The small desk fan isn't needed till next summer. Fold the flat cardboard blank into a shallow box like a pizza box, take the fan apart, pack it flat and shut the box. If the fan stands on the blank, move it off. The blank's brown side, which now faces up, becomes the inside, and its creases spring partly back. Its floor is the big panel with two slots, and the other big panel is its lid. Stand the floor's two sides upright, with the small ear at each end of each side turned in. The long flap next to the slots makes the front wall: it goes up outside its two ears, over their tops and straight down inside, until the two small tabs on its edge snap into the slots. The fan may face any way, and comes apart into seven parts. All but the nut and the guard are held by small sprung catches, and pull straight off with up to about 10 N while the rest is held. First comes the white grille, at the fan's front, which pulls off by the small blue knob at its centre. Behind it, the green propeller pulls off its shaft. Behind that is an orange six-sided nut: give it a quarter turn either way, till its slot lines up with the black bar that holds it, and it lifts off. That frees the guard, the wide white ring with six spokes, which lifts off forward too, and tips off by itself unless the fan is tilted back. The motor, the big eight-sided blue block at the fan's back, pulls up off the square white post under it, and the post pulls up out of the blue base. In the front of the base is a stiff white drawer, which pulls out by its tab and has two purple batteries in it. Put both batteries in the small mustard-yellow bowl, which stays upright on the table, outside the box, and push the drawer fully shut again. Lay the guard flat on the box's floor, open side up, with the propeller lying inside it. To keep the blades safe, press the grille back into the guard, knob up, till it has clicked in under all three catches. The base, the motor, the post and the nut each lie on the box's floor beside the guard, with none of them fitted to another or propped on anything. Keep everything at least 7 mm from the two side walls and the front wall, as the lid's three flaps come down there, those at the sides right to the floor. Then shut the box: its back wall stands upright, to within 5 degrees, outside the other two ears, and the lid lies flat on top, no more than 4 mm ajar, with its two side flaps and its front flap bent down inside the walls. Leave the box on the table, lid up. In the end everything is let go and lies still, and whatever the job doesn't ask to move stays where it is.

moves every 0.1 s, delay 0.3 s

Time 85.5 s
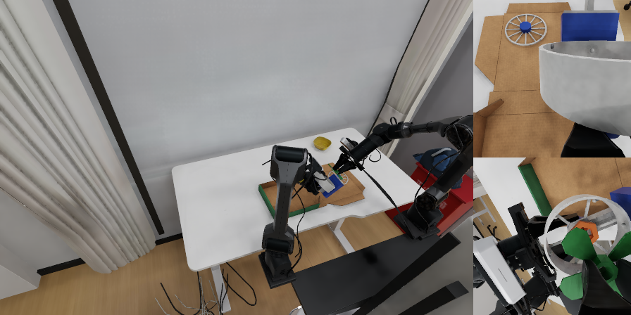C543 R604687427432570478573565481021 L588707423572566522531498405034

R512516550507500477490
R518525566510500468490
R521532569510500464490
R515543553509499466490
R508552538508499468490
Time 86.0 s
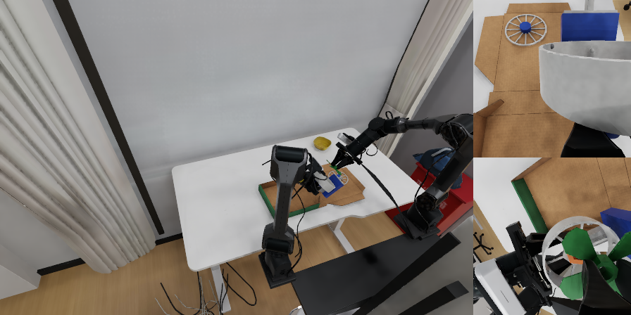C543 R605688437442579482581556485021 L588707423572566522531498405034

R498565518507499472490
R492572509508499474490
R490572505508500480490
R489567505508500484490
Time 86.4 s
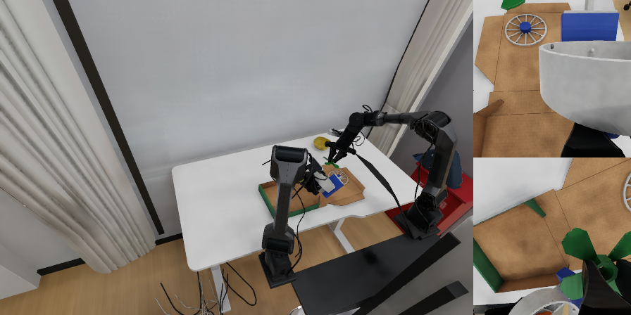C543 R610702454476596490597523490021 L588707423572566522531498405034

R491558504506500492490
R493551504504499497490
R495536503
R496524501
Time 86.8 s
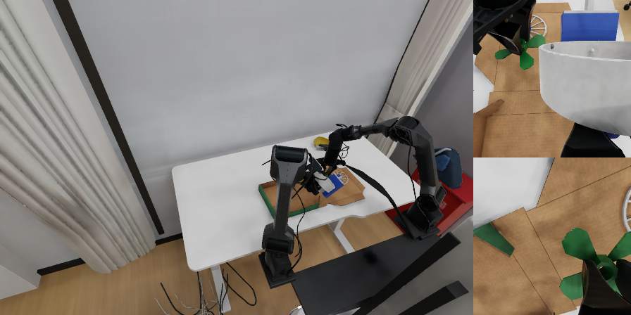C543 R608725455500600496600499492021 L588707423572566522531498405034

R497513500
R497508500
R498506499501499500514
R499506499
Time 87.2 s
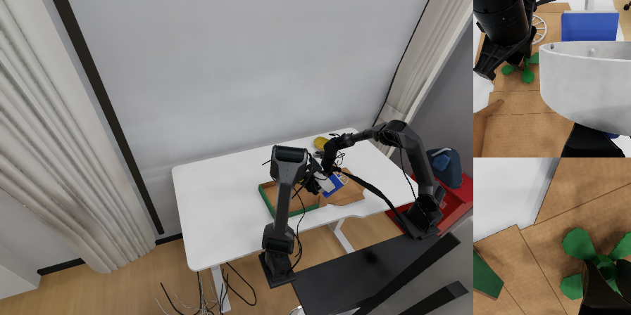C543 R607735456502600498600498492021 L588707423572566522531498405034

R498505499500499500496
R498505499500499500490
R498504499500499500495
R498502500
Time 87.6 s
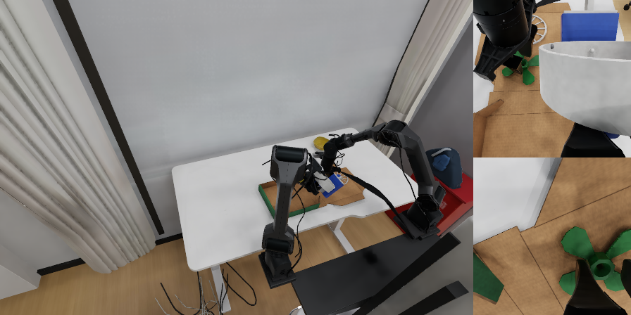C543 R607736456502600498600498492031 L588707423572566522531498405034

R498501500
hold
R499500500500500500514
R500500500500500500514
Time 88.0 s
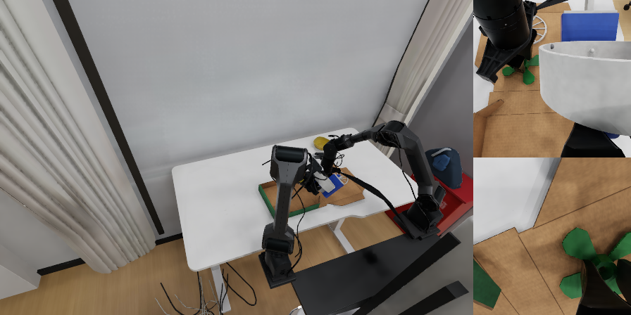C543 R607737456502600498600498492023 L588707423572566522531498405034

R500500500500500500507
hold
hold
hold
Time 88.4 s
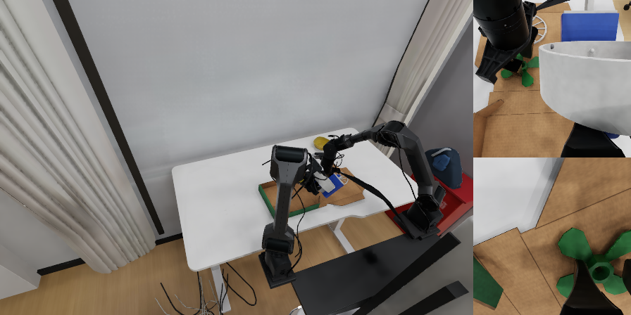C543 R607737456502600498600498492036 L588707423572566522531498405034

R500483500
R500465500
R501448500500500503500
R504439499499500505500
R508433498495501512500
R513429496492502519500
R514434492489504522500
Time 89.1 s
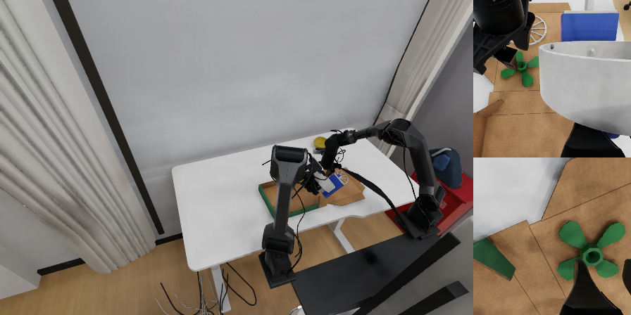C543 R606727456500600500600500493036 L588707423572566522531498405034

R511441488489505523500
R504459481487514517500
R498472476484523511500
R493484473481530507500
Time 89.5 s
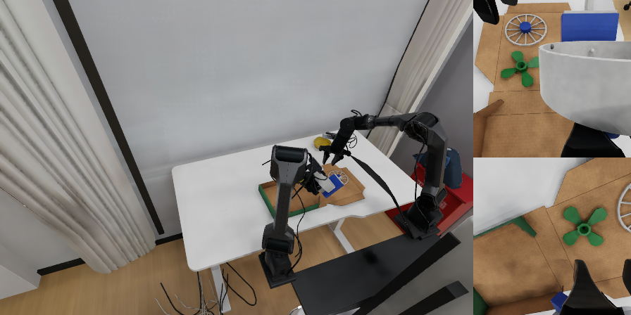C543 R609704457480598495597520489036 L588707423572566522531498405034

R492489472480533505500
R491491472480534504506
R490491473480534504506
R490491474480534504506
